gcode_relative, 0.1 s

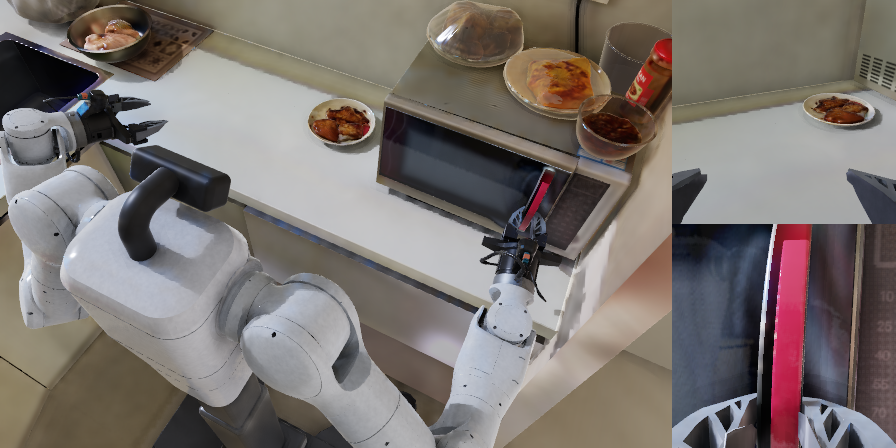R 518 -419 141, 98 14 14, 14 -99 0, 22. L 357 411 191, 89 -35 -28, -37 -93 -1, 79. Camera -205 -362 951, 52 28 -81, 47 -88 0

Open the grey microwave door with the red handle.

T1 G91 G1 X-6.1 Y1.1 Z0.0 A0.0 B0.0 C-0.7 S0.0
